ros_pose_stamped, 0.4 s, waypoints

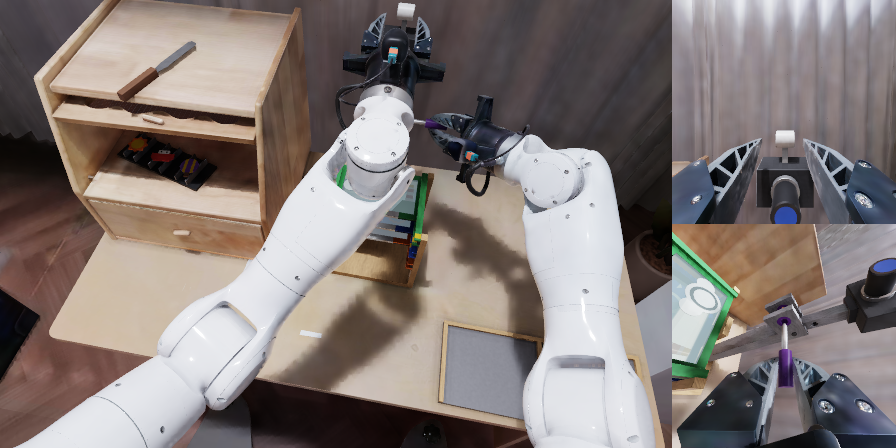R 697 -166 303, 64 68 -35, 50 -2 87, 15. L 718 -76 477, 99 -5 15, -5 -100 0, 47. Camera 84 -72 861, 55 9 -83, 15 -99 0
right_pose: {position: {x: 0.6973, y: -0.1656, z: 0.3031}, orientation: {x: 0.445, y: 0.690, z: 0.560, w: 0.105}}
right_gripper: {position: 0.0154}
left_pose: {position: {x: 0.7177, y: -0.0765, z: 0.4769}, orientation: {x: 0.651, y: -0.016, z: 0.758, w: 0.021}}
left_gripper: {position: 0.0468}

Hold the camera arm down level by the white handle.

right_pose: {position: {x: 0.6974, y: -0.1675, z: 0.3032}, orientation: {x: 0.447, y: 0.690, z: 0.559, w: 0.107}}
right_gripper: {position: 0.0000}
left_pose: {position: {x: 0.7546, y: -0.0782, z: 0.4775}, orientation: {x: 0.656, y: -0.016, z: 0.754, w: 0.017}}
left_gripper: {position: 0.0478}
